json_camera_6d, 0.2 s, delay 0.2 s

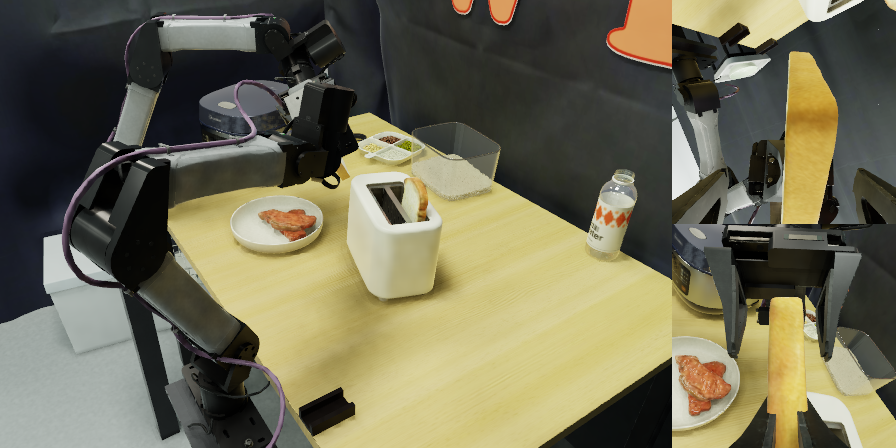R -23 -152 958, -1 -32 95, 89 -43 -13, 8. L -31 -178 1020, 28 81 -52, 91 -39 -11, 66. Camera 697, 0 -84 -54
{"right": {"position": [-0.023, -0.152, 0.958], "rotation": [-0.449, -0.845, -0.289, 0.894, -0.429, -0.134], "gripper": 0.008}, "left": {"position": [-0.031, -0.178, 1.020], "rotation": [0.295, 0.446, 0.845, 0.914, -0.391, -0.113], "gripper": 0.066}}

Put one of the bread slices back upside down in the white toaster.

{"right": {"position": [-0.023, -0.152, 0.958], "rotation": [-0.449, -0.845, -0.291, 0.893, -0.429, -0.133], "gripper": 0.004}, "left": {"position": [-0.027, -0.177, 1.010], "rotation": [0.311, 0.406, 0.859, 0.896, -0.426, -0.123], "gripper": 0.066}}
